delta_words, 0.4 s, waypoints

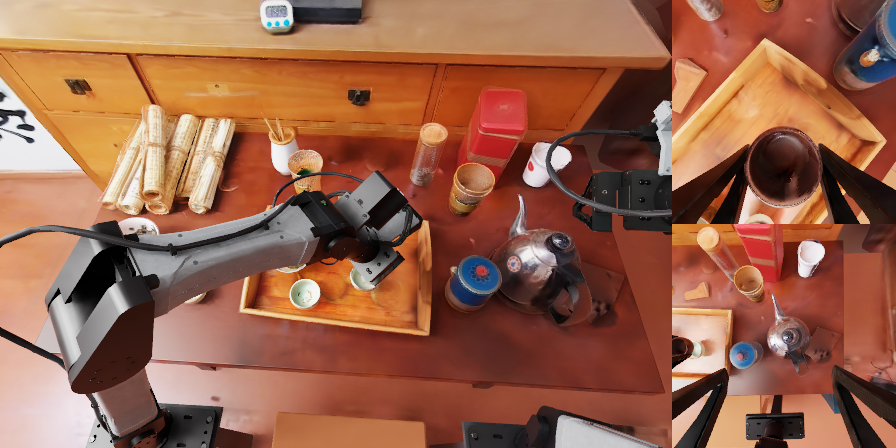R 364 398 266, 2 88 47, 100 1 -6, 98. L 74 601 310, 40 87 28, 57 0 -82, 63. Camera 709, -1 85 53, 100 1 0

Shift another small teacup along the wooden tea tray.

R right 0 L right 48 down 1 away 3 tipaway 1 cw 11 tipright 1 close 3
